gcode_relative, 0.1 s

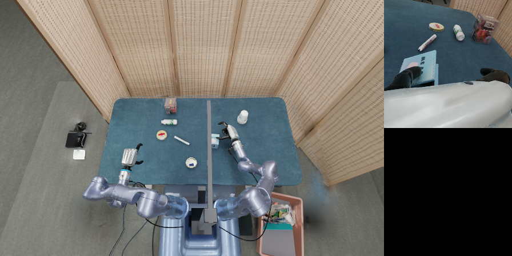R 516 -123 122, 20 91 -36, 97 -13 21, 89, tips -2 80 135, -9 154 141, -21 78 98, -34 85 78, -49 82 69. L 315 366 200, 47 -40 -79, 86 1 51, 91, tips -11 73 139, -1 151 141, 12 80 93, 28 85 80, 45 83 72. Camera -127 32 1411, 46 2 -89, 2 -100 -1

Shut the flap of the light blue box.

T1 G91 G1 X1.7 Y-0.1 Z-4.3 A-0.2 B0.7 C0.1 S95.9
T2 G91 G1 X0.0 Y0.0 Z0.0 A0.0 B0.0 C0.0 S96.0
